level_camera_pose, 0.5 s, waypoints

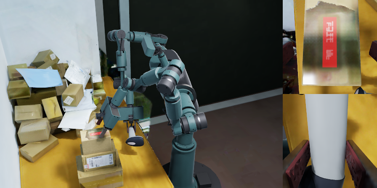R -59 1236 1420, 5 89 -45, -100 1 -10, 35. L -199 994 1154, -48 87 -12, -25 -1 97, 86. Base. Head 0 72. Camera 1350, 0 56 83, 100 0 0
R485809605505589455400501490035 L450748538452587488475499597086 B500500500 E500500

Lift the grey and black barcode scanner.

R485809605505589455400501490000 L450748543450586490487504599086 E500501
